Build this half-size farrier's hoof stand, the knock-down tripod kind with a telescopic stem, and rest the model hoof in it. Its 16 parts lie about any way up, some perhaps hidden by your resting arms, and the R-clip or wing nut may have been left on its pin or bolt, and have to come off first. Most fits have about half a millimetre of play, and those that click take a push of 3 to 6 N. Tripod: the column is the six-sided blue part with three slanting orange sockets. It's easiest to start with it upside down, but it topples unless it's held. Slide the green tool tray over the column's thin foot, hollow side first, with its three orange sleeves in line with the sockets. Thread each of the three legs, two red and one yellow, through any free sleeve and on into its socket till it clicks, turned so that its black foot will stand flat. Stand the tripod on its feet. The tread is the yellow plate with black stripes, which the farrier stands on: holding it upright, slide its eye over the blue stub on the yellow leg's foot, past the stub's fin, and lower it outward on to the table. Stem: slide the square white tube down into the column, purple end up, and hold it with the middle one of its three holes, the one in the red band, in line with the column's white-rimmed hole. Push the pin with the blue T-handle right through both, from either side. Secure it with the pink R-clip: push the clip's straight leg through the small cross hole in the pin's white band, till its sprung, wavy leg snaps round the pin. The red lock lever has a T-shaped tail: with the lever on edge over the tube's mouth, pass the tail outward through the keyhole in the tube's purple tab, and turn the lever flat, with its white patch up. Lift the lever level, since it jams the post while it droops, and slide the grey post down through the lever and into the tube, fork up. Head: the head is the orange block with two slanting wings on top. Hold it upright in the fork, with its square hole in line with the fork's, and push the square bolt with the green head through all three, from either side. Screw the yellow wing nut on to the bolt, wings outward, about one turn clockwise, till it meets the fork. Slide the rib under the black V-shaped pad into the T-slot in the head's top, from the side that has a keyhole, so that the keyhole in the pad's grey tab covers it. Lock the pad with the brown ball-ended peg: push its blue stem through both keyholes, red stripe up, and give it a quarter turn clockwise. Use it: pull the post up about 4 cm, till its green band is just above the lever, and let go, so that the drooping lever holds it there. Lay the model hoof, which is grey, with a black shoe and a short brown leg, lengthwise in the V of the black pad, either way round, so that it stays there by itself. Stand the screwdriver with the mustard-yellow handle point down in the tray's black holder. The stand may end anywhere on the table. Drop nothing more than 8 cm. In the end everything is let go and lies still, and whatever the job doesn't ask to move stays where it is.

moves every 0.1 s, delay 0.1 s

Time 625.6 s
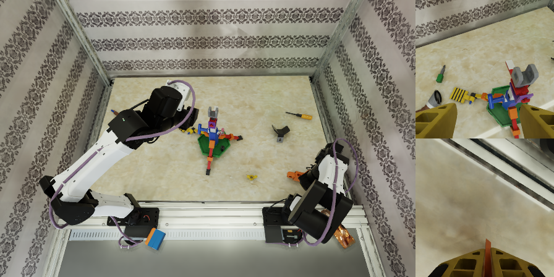C561 R598732324500600500413500451005 L480654365532560573591502459054

L499534528490500504500
L497533532491498503500
L496534536491497501500
L496533537492497500500
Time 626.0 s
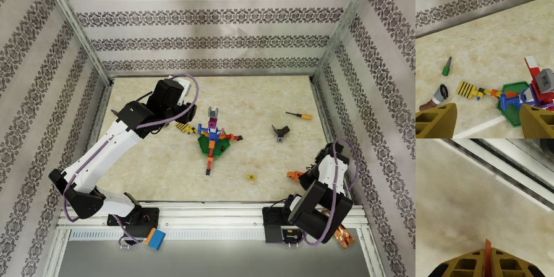C561 R598732324500600500413500451005 L477661374525567570593504463054

L494531538493497499500
L493532538494497499500
L491532538494497498500
L489534538494497498500
